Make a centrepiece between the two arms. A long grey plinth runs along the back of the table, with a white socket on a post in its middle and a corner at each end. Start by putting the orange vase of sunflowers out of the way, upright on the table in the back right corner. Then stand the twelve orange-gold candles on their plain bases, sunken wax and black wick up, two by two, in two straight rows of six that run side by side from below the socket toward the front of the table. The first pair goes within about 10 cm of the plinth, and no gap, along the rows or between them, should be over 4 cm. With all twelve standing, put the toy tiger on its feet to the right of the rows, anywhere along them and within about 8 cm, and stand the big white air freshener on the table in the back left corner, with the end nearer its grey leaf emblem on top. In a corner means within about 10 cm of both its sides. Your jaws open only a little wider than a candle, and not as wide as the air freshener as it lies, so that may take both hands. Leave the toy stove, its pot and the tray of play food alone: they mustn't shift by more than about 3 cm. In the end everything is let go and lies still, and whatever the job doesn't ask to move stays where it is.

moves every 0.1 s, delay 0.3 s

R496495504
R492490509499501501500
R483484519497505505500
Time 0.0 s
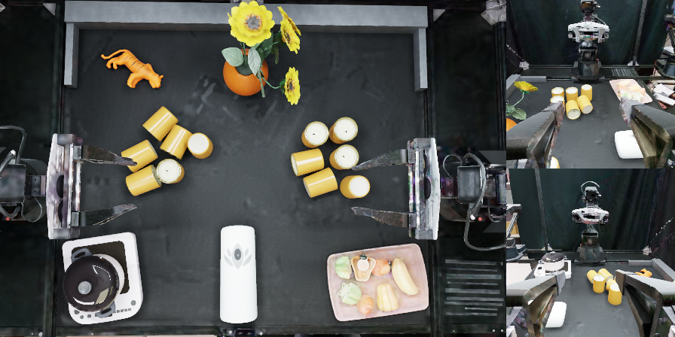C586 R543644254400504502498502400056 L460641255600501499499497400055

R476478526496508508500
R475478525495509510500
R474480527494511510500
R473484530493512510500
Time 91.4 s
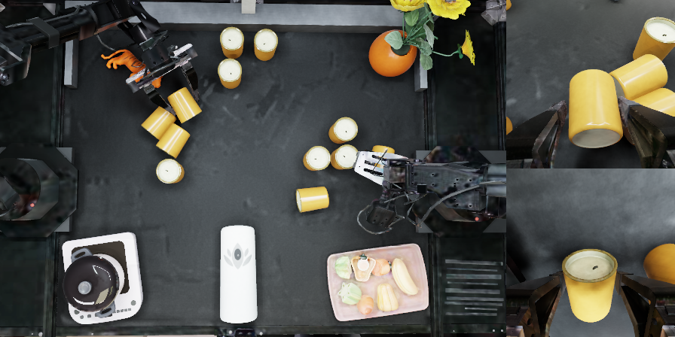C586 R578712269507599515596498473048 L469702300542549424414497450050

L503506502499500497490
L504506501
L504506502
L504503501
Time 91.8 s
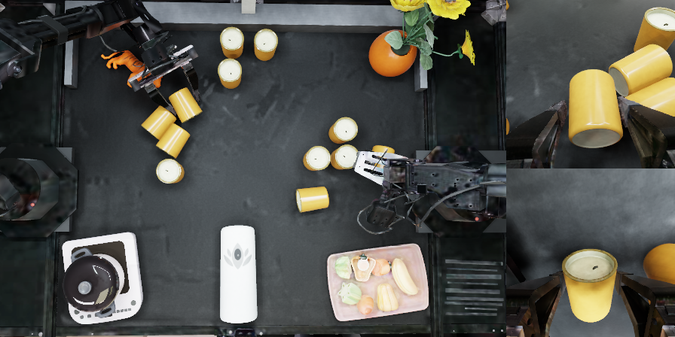C586 R578712269507599515596498473048 L469705301543547422413499451050

L503503501
L503502500
L502502500
L502502500
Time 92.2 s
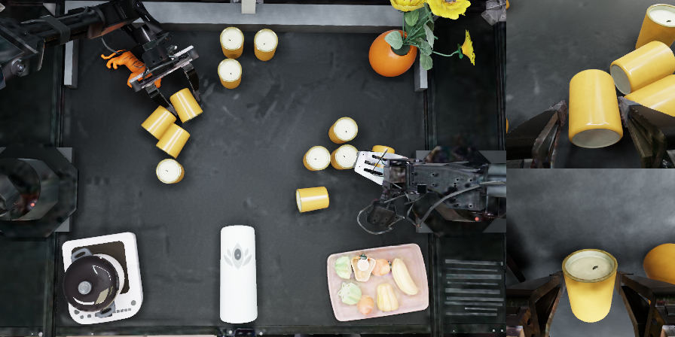C586 R578712269507599515596498473048 L469706301543546422413499451050

L502502500
L502502500
L502502500
L502502500
L502502500
L501502500
L501502500500501500514
L501502500500501500506
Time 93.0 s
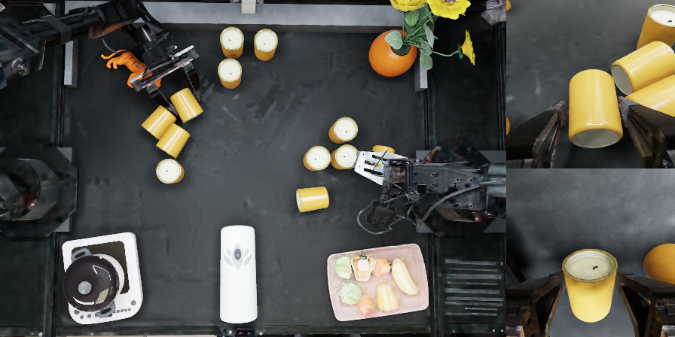C586 R578712269507599515596498473048 L470706301544545422413500451050

L501502500500501500505
hold
L502499499
L501498499
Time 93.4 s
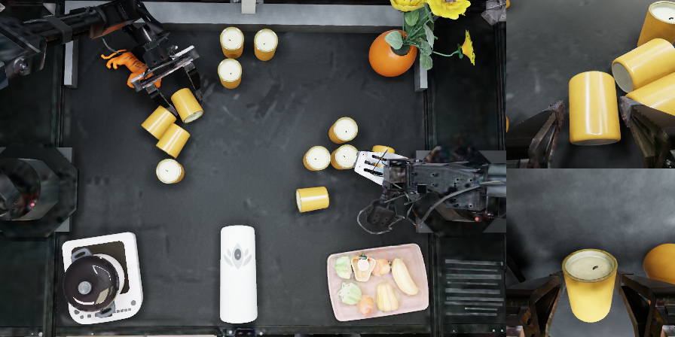C586 R578712269507599515596498473048 L470707302543546422413499451054

R500488500 L502497499507500503500
R499475500 L502495500513500507500
R495463502497504506490 L502491499518500509500
R492459504494508511490 L503489496519501510500
R493471505495508509490 L503491495513502506500
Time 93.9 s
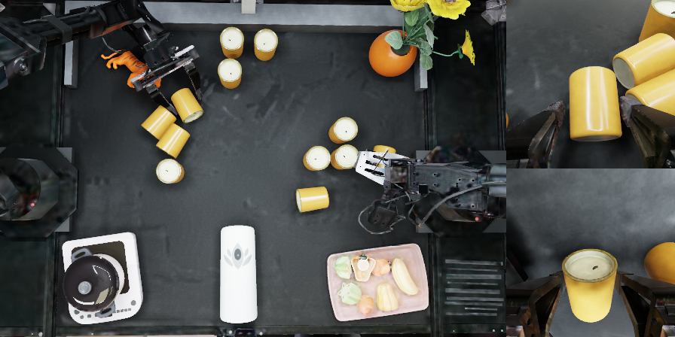C586 R579709269507599515596497473048 L469708303542553426413499450054

R490473508494510510490 L502492495512502507500
R485470509492512513490 L501492496515501508500
R478468516491515516490 L502491497518500509500
R473471520490515517490 L503490496519501510500
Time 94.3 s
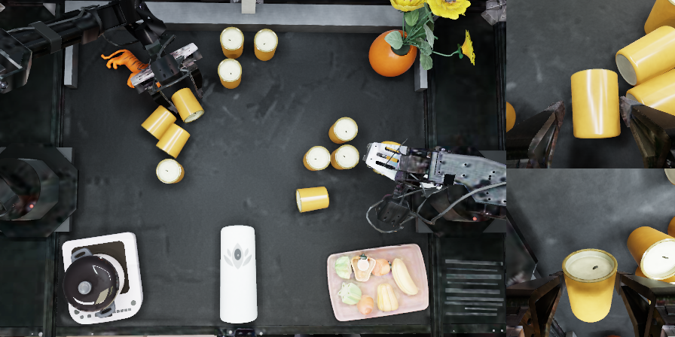C586 R577699269498600509594504466048 L470707303535569437413499451054

R468478523490515517490 L503491496519501510500
R465483525490516517490 L502491497519501510500
R463488527490516517490 L501491497519501510500
R462489528490516518490 L501490498520501510500
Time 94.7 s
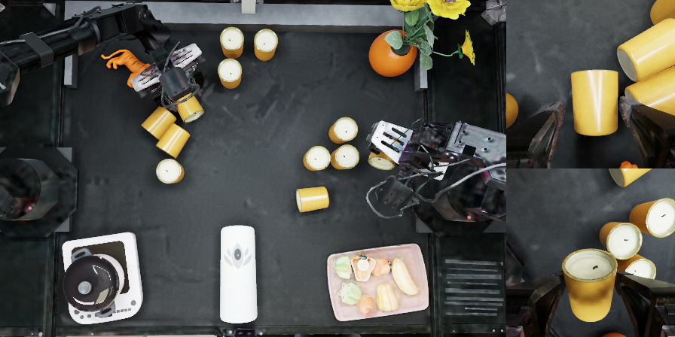C586 R569690274480598498585516450048 L470705303525585454414498450054

R462491529490516518490 L502491497520502510500
R462491529490516518490 L502491497520502510500
R462492530490516518490 L502491498520502510500
R463493530490516518490 L502491499520502510500
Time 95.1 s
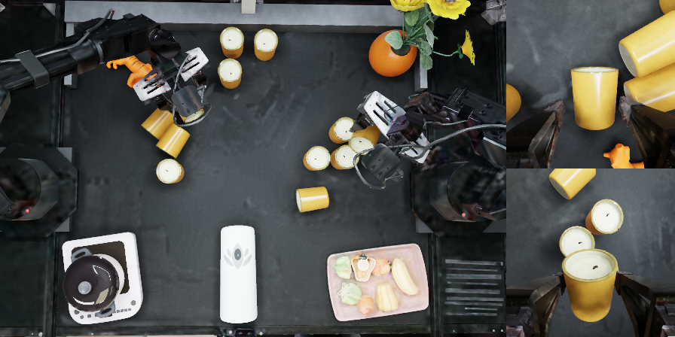C586 R558688282462592491571524434048 L470703303512596475414497449054

R463493531490517518490 L503490499520502510500
R463493532490517518490 L504488500520502509500
R464492532490517518490 L505487501520502509500
R465492532490517518490 L506486501520502509500
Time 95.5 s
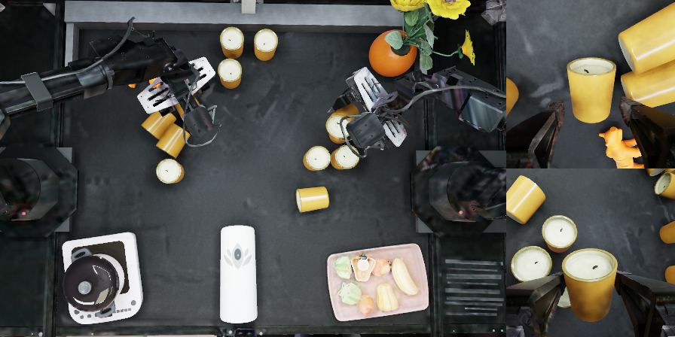C586 R546688290443581488554527420048 L469702303497600498414496449054

R464492533490517518490 L505487501520501509500
R465493533489517518490 L505490501520501509500
R465492533489517518490 L504494500513501506500
R465492534490517518490 L504497499506502503500
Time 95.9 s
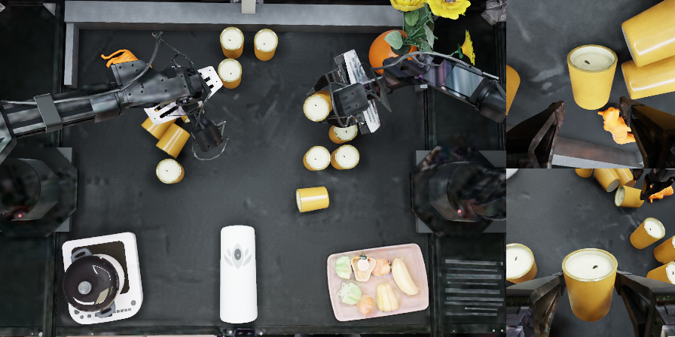C586 R534688298427568491534525409048 L469699303485597521414497449054

R466493534490517518490 L504498499
R466496533490517518490 L504499500
R467500530490516519490 L503499500
R468504528490516519490 L503499499
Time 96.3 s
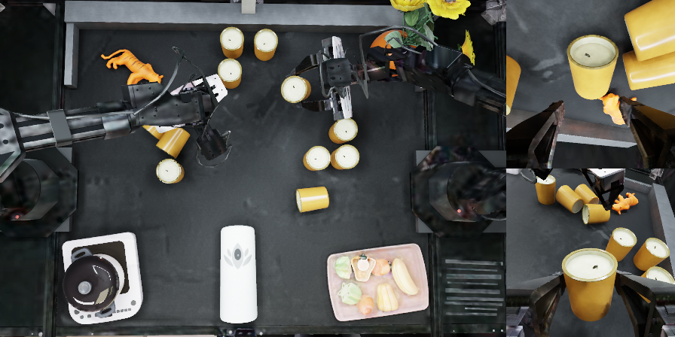C586 R522689308415552498513517402048 L470698303479593531413497450054

R474510521490514517490 L504498499
R480510516492511515490 L503498499
R486507512495509512490 L504498499
R491505509498505508490 L504498499
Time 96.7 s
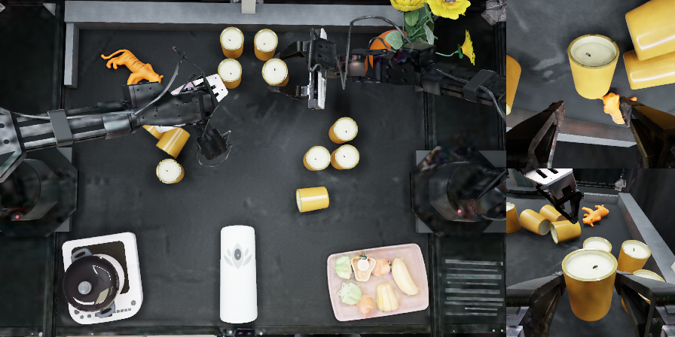C586 R513694316407536509492505400048 L470698304479593531413497450054

R494503507500503506490 L503499499
R495501505501501504490 L503499499
R495499505502500504490 L503499499
R496494505502500503490 L503498499
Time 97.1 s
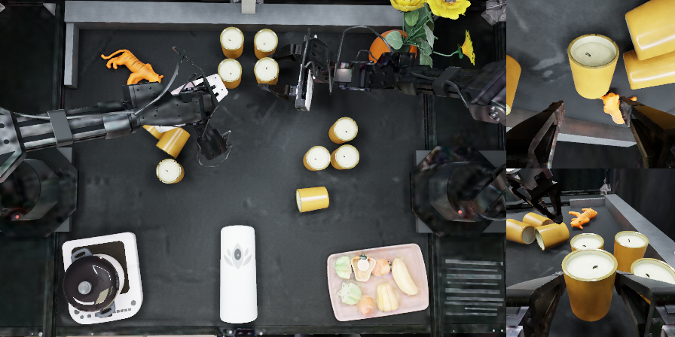C586 R510701318406530515484499401048 L470698304479593531413497450054

R496493504502500503490 L503498499
R497495504502501503490 L503499499
R496497503502500503490 L503499499
R496497503502500503490 L503499499
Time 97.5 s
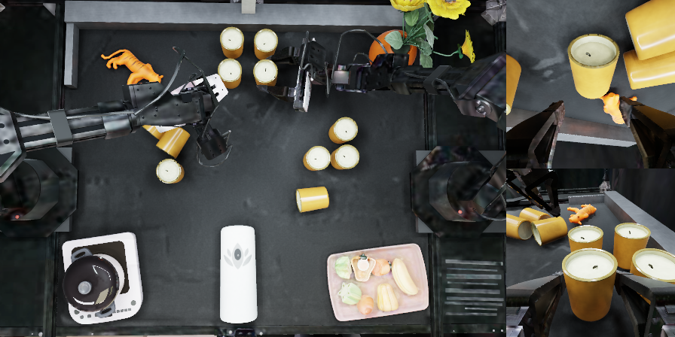C586 R510704319406530515484498401048 L470698304479593531414497450054

R496494503502500503490 L503499499
R497493503502500503490 L503499499
R498492503502500502490 L503499499
R498492503 L503499499
